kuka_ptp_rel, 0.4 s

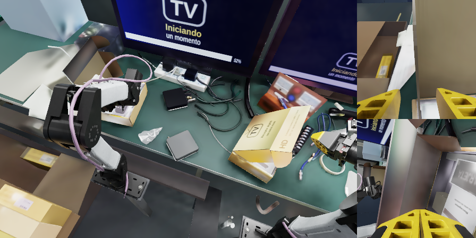R joints -35 93 69 -79 -67 -32, 293 -302 218, 47 80 -38, 11 -47 -87, 0. L joints 10 85 45 -33 -69 -72, 228 478 154, -6 94 -35, 100 7 -1, 35. Camera -123 -3 750, 52 20 -83, 35 -94 0

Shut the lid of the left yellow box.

L: PTP_REL {A1 -6.16, A2 5.65, A3 7.33, A4 -20.06, A5 -0.74, A6 -19.34}
L: GRIP(36.1)
